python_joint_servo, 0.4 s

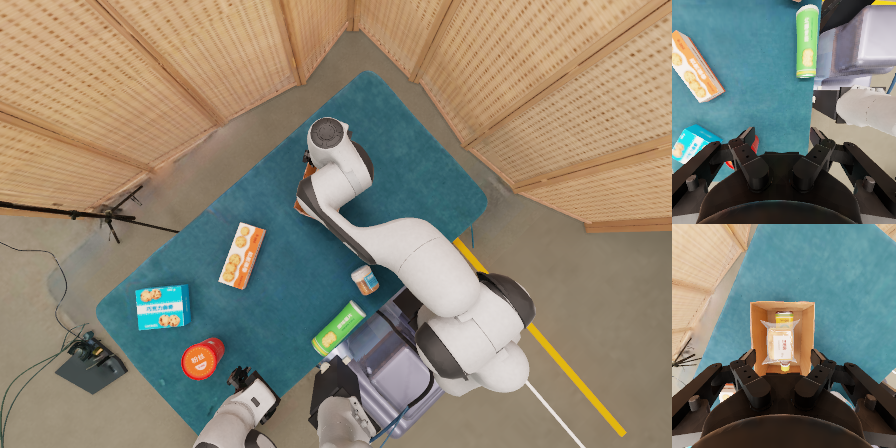R joints -1 20 -7 -102 4 123 6, 642 -315 222, 1 1 -100, -86 -50 -2, 85. L joints -1 -40 0 -154 -1 112 45, 324 240 297, -3 -1 -100, -100 1 3, 85. Camera 468 -185 1191, 3 -3 -100, -68 -73 0
right.servo_j([-0.010, 0.348, -0.114, -1.780, 0.065, 2.138, 0.111])
right.gripper.move(0.085)
left.servo_j([-0.016, -0.699, -0.006, -2.682, -0.016, 1.952, 0.787])
left.gripper.move(0.085)

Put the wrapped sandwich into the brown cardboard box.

right.servo_j([-0.009, 0.379, -0.117, -1.734, 0.050, 2.105, 0.127])
